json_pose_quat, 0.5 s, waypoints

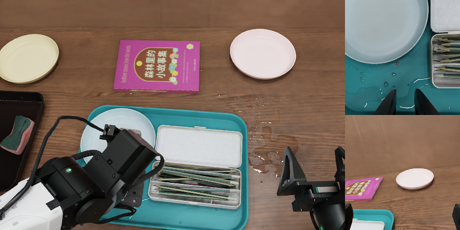R 243 -230 204, 99 10 -5, 9 -98 -16, 93. L 226 114 118, 47 0 -88, -11 -99 -6, 18. Camera 1 -14 729, 52 5 -85, 4 -100 -4
{"right": {"position": [0.243, -0.230, 0.204], "rotation": [0.092, -0.725, 0.023, -0.682], "gripper": 0.093}, "left": {"position": [0.226, 0.114, 0.118], "rotation": [0.017, -0.968, 0.062, -0.243], "gripper": 0.018}}

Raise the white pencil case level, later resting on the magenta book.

{"left": {"position": [0.229, 0.084, 0.100], "rotation": [0.000, -0.990, 0.044, -0.133], "gripper": 0.017}}
